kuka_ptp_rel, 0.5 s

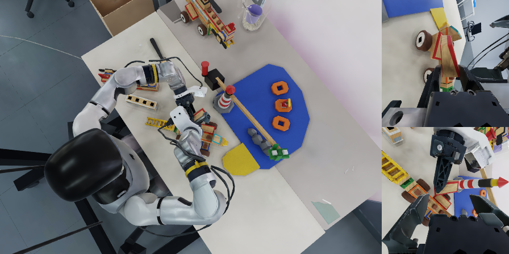R joints -115 -56 98 -28 85 47 -8, 293 -20 150, 49 34 -80, 87 -14 47, 81. L joints -80 37 -75 44 -87 58 -60, 298 1 103, -18 -87 -46, -47 -33 82, 31. Camera 177 -135 900, 11 15 -98, 78 -63 0

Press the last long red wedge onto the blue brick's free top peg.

R: PTP_REL {A1 2.43, A2 5.60, A3 0.70, A4 6.08, A5 -1.53, A6 -1.00, A7 2.24}
R: GRIP(82.2)
L: PTP_REL {A1 0.00, A2 0.03, A3 0.00, A4 -0.06, A5 0.00, A6 0.01, A7 0.05}
L: GRIP(0.0)
